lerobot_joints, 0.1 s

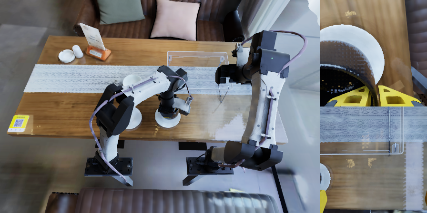R joints -13 77 98 -84 -5 -11, 272 -278 311, 47 -1 -88, -1 -100 1, 94. L joints -46 110 89 -73 13 57, 216 -41 102, -20 -10 -97, -96 22 17, 6. Camera -152 22 873, 47 -3 -88, -1 -100 2
{"right_j1.pos": -13.2, "right_j2.pos": 76.6, "right_j3.pos": 98.2, "right_j4.pos": -84.2, "right_j5.pos": -5.2, "right_j6.pos": -11.2, "right_grip.pos": 100, "left_j1.pos": -45.5, "left_j2.pos": 110.0, "left_j3.pos": 89.3, "left_j4.pos": -73.3, "left_j5.pos": 12.6, "left_j6.pos": 56.9, "left_grip.pos": 6}

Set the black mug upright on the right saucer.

{"right_j1.pos": -13.2, "right_j2.pos": 76.6, "right_j3.pos": 98.2, "right_j4.pos": -84.2, "right_j5.pos": -5.2, "right_j6.pos": -11.2, "right_grip.pos": 100, "left_j1.pos": -45.7, "left_j2.pos": 111.5, "left_j3.pos": 86.8, "left_j4.pos": -71.7, "left_j5.pos": 12.6, "left_j6.pos": 56.1, "left_grip.pos": 0}
